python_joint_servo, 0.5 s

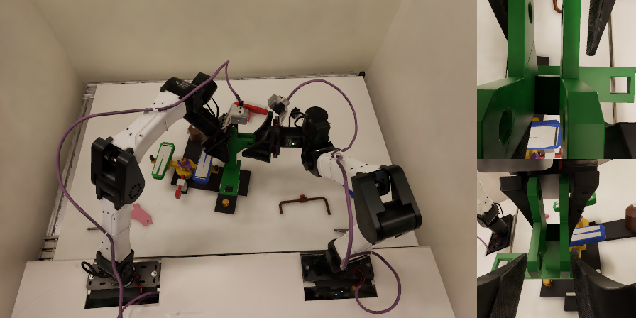R joints 15 88 43 42 -69 19, 296 -58 220, 11 99 -2, 92 -11 -38, 49. L joints -32 120 115 -76 48 53, 294 -2 183, -31 -69 -66, -94 11 33, 34. Camera -169 -24 945, 51 -1 -86, -4 -100 -1
right.servo_j([0.263, 1.543, 0.752, 0.738, -1.196, 0.336])
right.gripper.move(0.049)
left.servo_j([-0.555, 2.101, 2.003, -1.328, 0.846, 0.922])
left.gripper.move(0.034)

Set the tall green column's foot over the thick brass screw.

right.servo_j([0.294, 1.562, 0.811, 0.733, -1.166, 0.330])
right.gripper.move(0.050)
left.gripper.move(0.021)
